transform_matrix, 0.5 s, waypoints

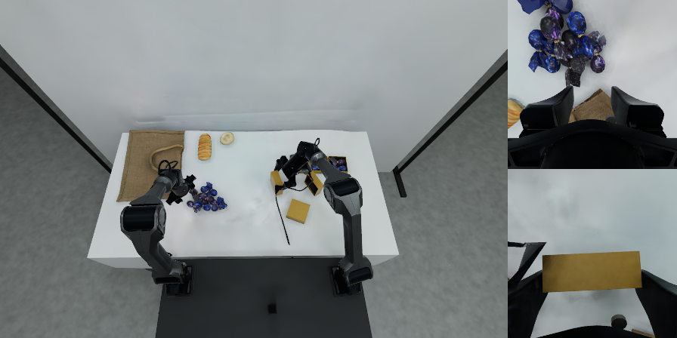R 408 -88 92, -10 41 -91, 97 25 1, 85. L 326 319 115, 13 3 -99, -77 64 -8, 47. Camera -116 29 1141, 48 0 -88, 0 -100 0
right matrix: -0.232 0.967 -0.100 0.408 0.876 0.253 0.410 -0.088 0.422 0.008 -0.907 0.092; gripper: 0.085
left matrix: -0.630 -0.765 0.134 0.326 -0.769 0.638 0.030 0.319 -0.108 -0.084 -0.991 0.115; gripper: 0.047

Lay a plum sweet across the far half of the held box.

right matrix: -0.444 0.896 0.027 0.403 0.849 0.410 0.333 -0.078 0.287 0.171 -0.942 0.103; gripper: 0.083
left matrix: -0.629 -0.766 0.132 0.326 -0.770 0.638 0.030 0.319 -0.107 -0.083 -0.991 0.115; gripper: 0.048
